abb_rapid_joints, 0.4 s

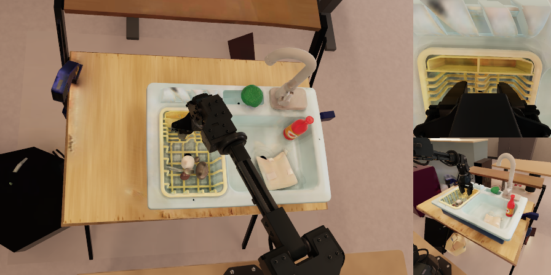R joints 17 16 -2 0 73 18, 352 109 87, 1 0 -100, -2 -100 0, 36. Camera 158 244 775, 25 -22 -94, -10 -97 20
MoveAbsJ [17.4,16.3,-2.0,-0.4,73.2,18.0], vmax, fine, tool0;
g_MoveTo 36.3;

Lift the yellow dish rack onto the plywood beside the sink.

MoveAbsJ [17.4,18.0,-1.0,-0.4,71.9,18.0], vmax, fine, tool0;
g_MoveTo 32.8;
